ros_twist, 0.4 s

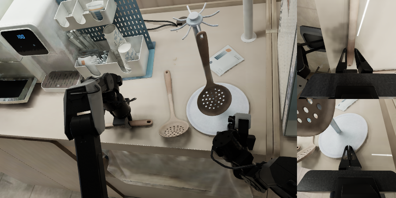R 435 91 23, 85 25 -46, 12 -95 -30, 0. L 430 445 16, -2 -1 -100, 99 14 -3, 21. Camera -5 4 871, 50 36 -79, 22 -93 -29

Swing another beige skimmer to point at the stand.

right_twist: {linear: {x: 0.000, y: 0.000, z: 0.000}, angular: {x: 0.00, y: 0.00, z: 0.00}}
right_gripper: {position: 0.000}
left_twist: {linear: {x: 0.000, y: 0.000, z: -0.008}, angular: {x: 0.01, y: -0.01, z: -0.02}}
left_gripper: {position: 0.000}
